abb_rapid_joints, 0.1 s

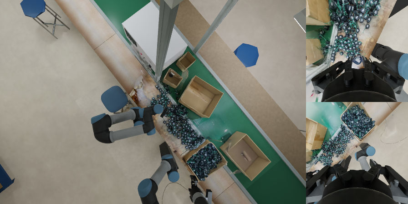R joints -195 -122 69 -37 -90 27, 140 -210 606, 0 -1 -100, -66 -75 1, 85. L joints -201 -129 127 -87 -90 46, 255 354 278, -1 0 -100, -92 -40 1, 33. Camera 222 382 1510, 3 4 -100, 82 -57 0
T_ROB_R: MoveAbsJ [-195.1,-122.1,69.4,-37.3,-90.5,26.6], vmax, fine, tool0;
T_ROB_R: g_MoveTo 85.0;
T_ROB_L: MoveAbsJ [-200.8,-129.3,127.0,-87.5,-90.2,45.5], vmax, fine, tool0;
T_ROB_L: g_MoveTo 32.8;

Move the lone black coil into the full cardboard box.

T_ROB_R: MoveAbsJ [-189.3,-116.7,53.8,-26.8,-90.1,31.9], vmax, fine, tool0;
T_ROB_L: MoveAbsJ [-214.3,-128.0,120.5,-82.6,-89.9,34.6], vmax, fine, tool0;
T_ROB_L: g_MoveTo 0.0;
